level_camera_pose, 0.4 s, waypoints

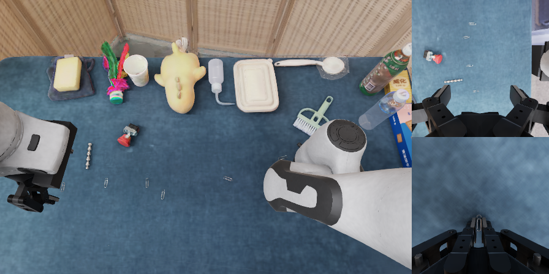R 255 814 191, 0 100 1, -75 1 -66, 7. L -269 529 128, 1 100 -1, -12 -1 -99, 85. Camera 834, 0 93 36, 100 0 0
R564703298500600501425501434007 L433632282501600499488499401085

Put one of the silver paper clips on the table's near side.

R559699296500600500428500431000
